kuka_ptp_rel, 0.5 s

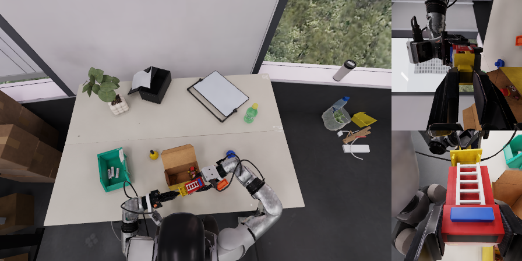R joints -69 -69 55 -6 63 10 77, 210 -36 202, -37 83 -43, 92 39 -3, 40. L joints -6 23 14 -33 3 -54 -66, 178 39 211, 27 -96 -2, -3 1 -100, 15. Camera 69 -32 1002, 43 -1 -90, -2 -100 0

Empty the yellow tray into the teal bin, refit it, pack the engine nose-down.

R: PTP_REL {A1 0.00, A2 0.06, A3 0.00, A4 -0.04, A5 0.00, A6 0.00, A7 -0.04}
R: GRIP(0.0)
L: PTP_REL {A1 -3.10, A2 -3.82, A3 -3.97, A4 -0.21, A5 6.01, A6 2.70, A7 0.42}
L: GRIP(0.0)
